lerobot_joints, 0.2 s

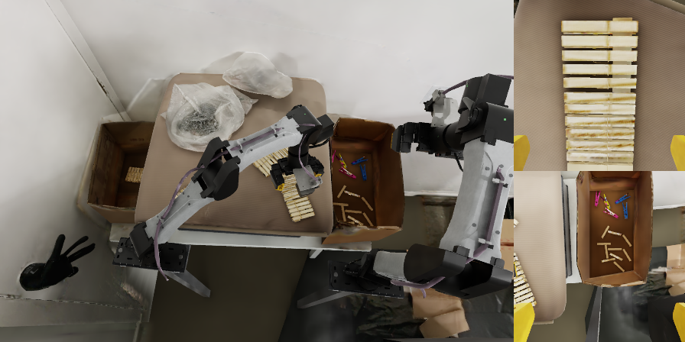R joints -13 77 97 -84 -7 -12, 272 -356 695, 44 2 -90, 0 -100 -2, 94. L joints -52 148 144 -91 17 105, 252 -94 462, -28 -11 -95, -40 92 1, 94. Camera -149 3 1281, 46 3 -89, 11 -99 2
{"right_j1.pos": -13.2, "right_j2.pos": 77.2, "right_j3.pos": 96.9, "right_j4.pos": -84.4, "right_j5.pos": -6.5, "right_j6.pos": -11.6, "right_grip.pos": 100, "left_j1.pos": -52.4, "left_j2.pos": 148.3, "left_j3.pos": 143.9, "left_j4.pos": -90.6, "left_j5.pos": 17.0, "left_j6.pos": 104.8, "left_grip.pos": 100}

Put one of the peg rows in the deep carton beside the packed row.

{"right_j1.pos": -13.2, "right_j2.pos": 77.2, "right_j3.pos": 96.9, "right_j4.pos": -84.4, "right_j5.pos": -6.5, "right_j6.pos": -11.6, "right_grip.pos": 100, "left_j1.pos": -52.8, "left_j2.pos": 148.9, "left_j3.pos": 144.6, "left_j4.pos": -91.0, "left_j5.pos": 17.6, "left_j6.pos": 105.4, "left_grip.pos": 100}
